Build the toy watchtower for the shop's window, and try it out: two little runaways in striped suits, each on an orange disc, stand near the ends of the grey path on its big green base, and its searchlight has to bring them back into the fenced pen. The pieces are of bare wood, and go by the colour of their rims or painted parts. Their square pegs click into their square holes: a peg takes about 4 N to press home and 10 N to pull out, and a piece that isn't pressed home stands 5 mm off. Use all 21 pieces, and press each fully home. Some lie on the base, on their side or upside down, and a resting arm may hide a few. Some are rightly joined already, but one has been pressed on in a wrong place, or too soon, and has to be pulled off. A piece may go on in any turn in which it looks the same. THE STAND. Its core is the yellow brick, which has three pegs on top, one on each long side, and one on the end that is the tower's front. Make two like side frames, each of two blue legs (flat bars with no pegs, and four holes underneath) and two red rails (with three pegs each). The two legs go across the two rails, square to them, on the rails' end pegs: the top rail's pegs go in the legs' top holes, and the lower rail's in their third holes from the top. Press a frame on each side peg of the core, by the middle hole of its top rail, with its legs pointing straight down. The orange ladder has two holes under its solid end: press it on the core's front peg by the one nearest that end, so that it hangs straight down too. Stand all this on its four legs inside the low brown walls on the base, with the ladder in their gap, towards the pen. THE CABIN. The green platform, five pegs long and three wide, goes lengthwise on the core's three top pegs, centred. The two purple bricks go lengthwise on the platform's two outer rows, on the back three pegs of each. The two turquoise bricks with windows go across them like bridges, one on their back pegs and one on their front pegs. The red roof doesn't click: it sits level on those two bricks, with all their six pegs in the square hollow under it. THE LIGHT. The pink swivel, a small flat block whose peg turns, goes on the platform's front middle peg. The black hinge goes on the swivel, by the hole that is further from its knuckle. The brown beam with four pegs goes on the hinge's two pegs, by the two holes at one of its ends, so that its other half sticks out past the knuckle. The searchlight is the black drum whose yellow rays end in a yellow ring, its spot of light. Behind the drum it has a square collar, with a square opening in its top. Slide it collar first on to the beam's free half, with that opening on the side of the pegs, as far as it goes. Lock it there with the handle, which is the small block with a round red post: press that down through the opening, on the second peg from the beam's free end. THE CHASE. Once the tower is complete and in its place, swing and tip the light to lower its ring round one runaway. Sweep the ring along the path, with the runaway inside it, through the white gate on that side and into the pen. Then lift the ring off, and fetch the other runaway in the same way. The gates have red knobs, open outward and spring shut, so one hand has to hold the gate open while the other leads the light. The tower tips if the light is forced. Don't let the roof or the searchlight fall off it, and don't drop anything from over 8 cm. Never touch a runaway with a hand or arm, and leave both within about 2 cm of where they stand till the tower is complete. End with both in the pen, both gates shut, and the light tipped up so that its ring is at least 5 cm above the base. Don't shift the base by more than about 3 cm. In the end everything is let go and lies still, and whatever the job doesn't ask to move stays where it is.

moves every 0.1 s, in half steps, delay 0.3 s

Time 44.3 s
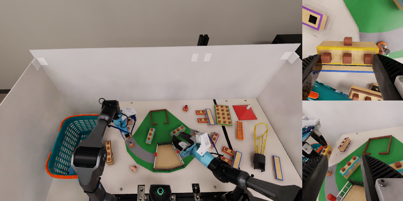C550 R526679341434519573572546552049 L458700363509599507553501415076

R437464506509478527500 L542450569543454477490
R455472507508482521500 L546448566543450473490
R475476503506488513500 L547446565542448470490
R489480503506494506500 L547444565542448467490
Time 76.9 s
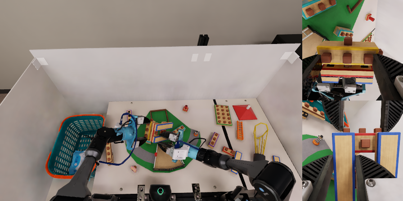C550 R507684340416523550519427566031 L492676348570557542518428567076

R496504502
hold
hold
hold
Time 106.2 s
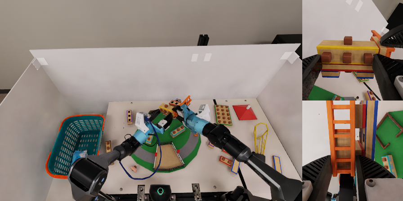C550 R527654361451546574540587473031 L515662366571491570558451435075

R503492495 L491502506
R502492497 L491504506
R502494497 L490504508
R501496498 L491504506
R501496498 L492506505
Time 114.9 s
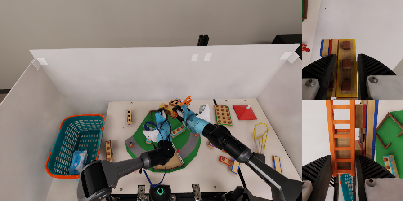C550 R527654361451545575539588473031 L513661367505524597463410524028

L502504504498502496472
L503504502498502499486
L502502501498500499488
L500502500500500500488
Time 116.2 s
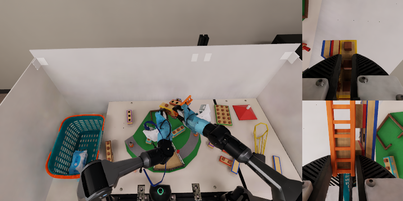C550 R527654361451544575540588474032 L513662367506525597461411525013

R533482459 L496490500
R542476448 L496490500
R556482452497508489500 L503490511501510510490
R569500458494512475500 L511490521500522519490
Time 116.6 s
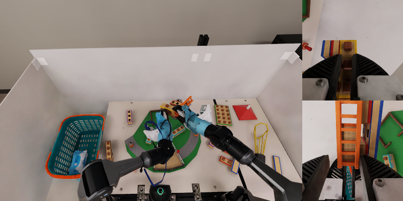C550 R528652358450544574540588475045 L514663367507525596462411526013

R585520470491514469505 L516490524500528523490
R597520481493514470505 L517484522502528523490
R599520485494514472500 L515478517506526520490
R575520490493510481500 L510476511506518513490
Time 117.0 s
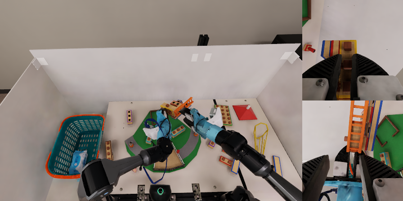C550 R535646350453545576544587476045 L515664370511528595469410530013

R571520488491510480500 L509474508506518513490
R580522486492510476500 L508474510506520513490
R592520482489512472500 L510474511507522516490
R572516486491510478500 L506474509507518511490
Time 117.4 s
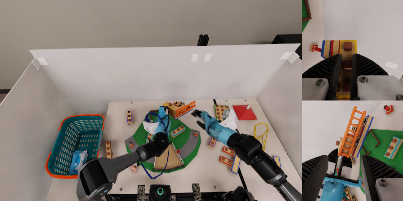C550 R548646347462550578554580474049 L517665373520530593485407534013

R571516485489508479500 L507472507507518511490
R579518483488508478500 L507472507509520513490
R590518481487508475500 L509472508509522515490
R566516482488506481500 L507470504508518510490
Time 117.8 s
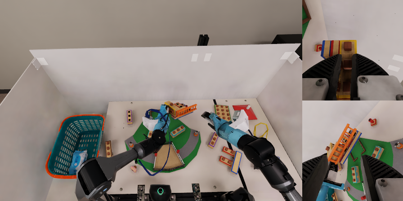C550 R560646344472555579562572471049 L518666374527532591497406534013

R564516481487504483500 L508470503510518511490
R574516480486506482500 L508470503511520512490
R585516478483506478500 L507470504512524515490
R586516476486506477500 L505470503511524516490
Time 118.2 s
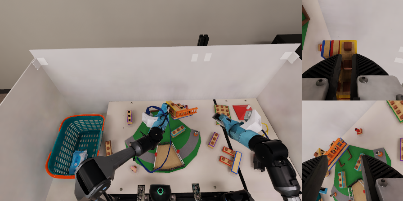C550 R573646342482560578570564467049 L519666376534534588509406533013

R586516476489506476500 L504472500511524516490
R586516476491506478500 L506472499511526516490
R556512483492504486500 L504470498511518509490
R556510483495506485500 L502468497511518509490
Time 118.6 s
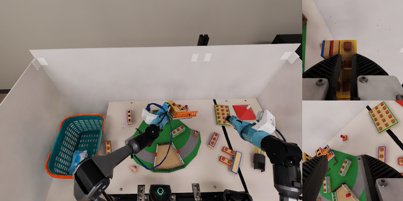C550 R589647338495565575577551461049 L520666377542535584524407527013

R566510482495510482500 L502468497512520510490
R582512478495512478500 L502470497513522513490
R586514476491512478500 L500470496515524514490
R586516476488512478500 L500468493513524513490
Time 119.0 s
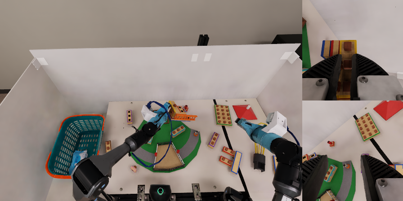C550 R598646336504566575581542459049 L521666377548537580533408522012

R586518476486510482500 L500468493514524511490
R563514483489508488500 L499468494511516505490
R567514483485506490500 L499468494513516506490
R574514483484508492500 L497468493516518505490
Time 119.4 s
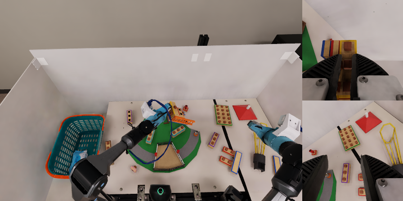C550 R612646332520565573584527453049 L521667376555539574546412513013

R589516478481508488500 L495466492517522506490
R568518481484508492500 L497466493515516502490
R572518479483506494500 L497470489512516503490
R583518477483508494500 L498476485511518505490
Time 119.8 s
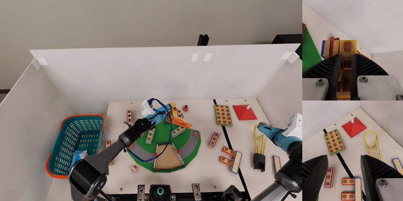C550 R623645330530566569585515449049 L521667375559541570554416503012

R594514474479508492500 L497480482511524509490
R572518479483506497500 L499480483510520506490
R570532478481504500500 L498480480510520506490
R574544476477502502500 L497476479514522509490
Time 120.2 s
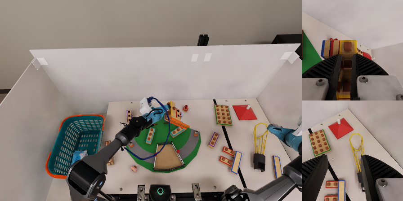C550 R635645327536569563584504446049 L519665375563539567558419493012

R584550472473502502500 L495476478515524510490
R564544477479502503500 L497476482513518506490
R549558479479500508500 L497476479511520505490
R542574482477498514500 L496476476513522506490
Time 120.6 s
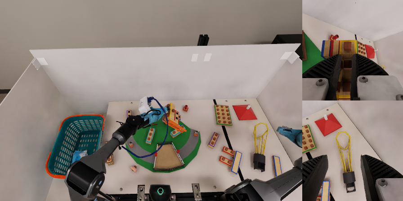C550 R648650324538575554585495447049 L518666373569541560562424481013

R545590481473496516500 L493478474515524507490
R537574483479500515500 L497476479513520506490
R528576485479498518500 L495476478514520504490
R523584486480496521500 L494478475514522504490
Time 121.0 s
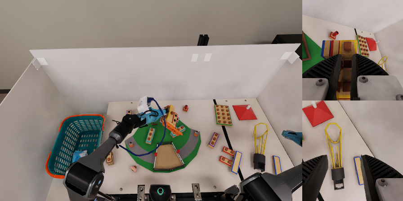C550 R654657323535580548586491450049 L517666371572542555564428472012

R523598486478494524500 L492474471517524506490
R516580486482496522500 L496476476512518503490
R515582483483498520500 L500478481507512500490
R516588482484498518500 L503478488504506498490
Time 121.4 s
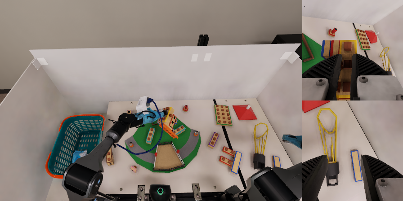C550 R658668322528587540589492455049 L515666369576543549564434460012

R520600479483496520500 L503476492503502495490
R514586481485498517500 L503476495503502495490
R512588481486500515500 L503474495504500493490
R514592481488500511500 L505476496503500495490
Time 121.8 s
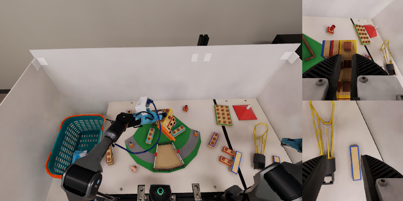C550 R662680321520592533591495460049 L515666367577545545563437454012

R516600482490500512500 L504482498
R512586481491500511500 L503490499
R508576479493502512500 L502496501
R506568480494502510500
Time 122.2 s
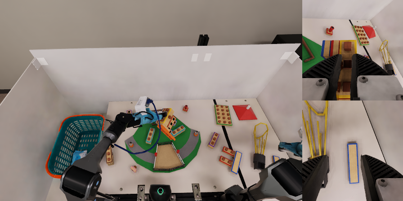C550 R665690321516594529593496463049 L515664366578543546562438453012

R504564482495502511500
R502560482494504513500
R499552483495504511500
R496546483497504512500
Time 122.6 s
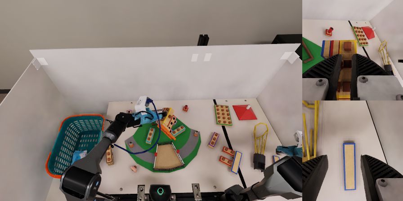C550 R667699320514595527594496465049 L515663366578542546562437453012

R496542483497504512500
R493542484497506512500
R492540486498506511500
R492540486498506511500
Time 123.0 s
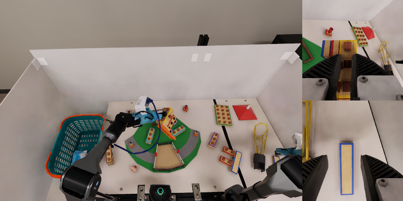C550 R669704320513596526594496467049 L515663366578542546562437453012

R492534486498506511500
R491530485497506512500
R488526485498506511500
R488522485498506511500
